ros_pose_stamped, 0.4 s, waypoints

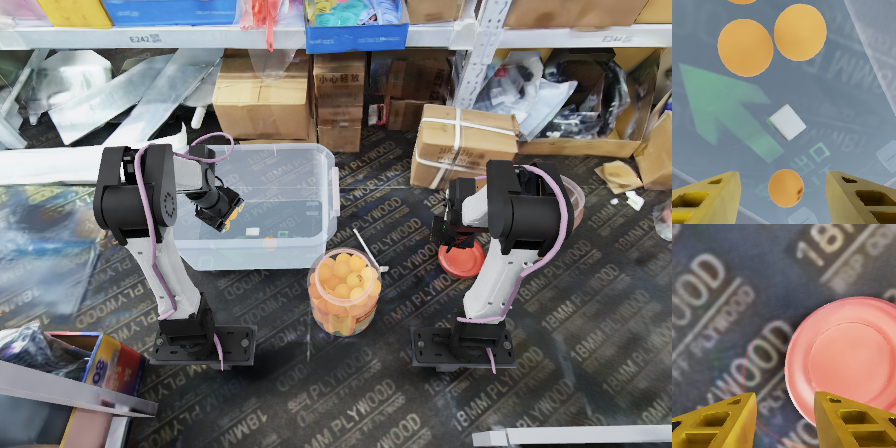R 296 -291 98, 33 -6 -94, -18 -98 0, 30. L 338 272 128, 21 -14 -97, 80 -54 25, 44. Camera -197 -12 1011, 50 1 -86, 1 -100 0
right_pose: {position: {x: 0.2964, y: -0.2912, z: 0.0984}, orientation: {x: 0.982, y: -0.089, z: 0.167, w: 0.016}}
right_gripper: {position: 0.0299}
left_pose: {position: {x: 0.3377, y: 0.2715, z: 0.1283}, orientation: {x: 0.877, y: 0.464, z: 0.061, w: 0.111}}
left_gripper: {position: 0.0441}

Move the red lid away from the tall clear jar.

right_pose: {position: {x: 0.2964, y: -0.2919, z: 0.0169}, orientation: {x: 0.980, y: -0.089, z: 0.175, w: 0.014}}
right_gripper: {position: 0.0295}
left_pose: {position: {x: 0.3377, y: 0.2715, z: 0.1283}, orientation: {x: 0.877, y: 0.464, z: 0.061, w: 0.110}}
left_gripper: {position: 0.0439}
